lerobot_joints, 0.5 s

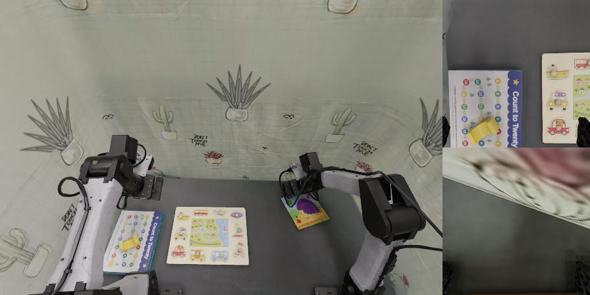R joints 10 109 63 -21 -4 -7, 401 -230 14, 36 12 -92, 30 -95 0, 94. L joints 4 70 79 -78 0 7, 249 331 239, 35 2 -94, -4 -100 -4, 94. Camera -106 79 825, 68 1 -73, 1 -100 -1
{"right_j1.pos": 10.1, "right_j2.pos": 108.7, "right_j3.pos": 62.5, "right_j4.pos": -21.4, "right_j5.pos": -3.6, "right_j6.pos": -7.2, "right_grip.pos": 100, "left_j1.pos": 4.2, "left_j2.pos": 69.9, "left_j3.pos": 78.5, "left_j4.pos": -77.6, "left_j5.pos": 0.2, "left_j6.pos": 6.9, "left_grip.pos": 100}

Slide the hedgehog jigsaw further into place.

{"right_j1.pos": 11.5, "right_j2.pos": 96.3, "right_j3.pos": 49.2, "right_j4.pos": -22.3, "right_j5.pos": 2.9, "right_j6.pos": 11.4, "right_grip.pos": 100, "left_j1.pos": 4.2, "left_j2.pos": 69.9, "left_j3.pos": 78.5, "left_j4.pos": -77.6, "left_j5.pos": 0.2, "left_j6.pos": 6.9, "left_grip.pos": 100}
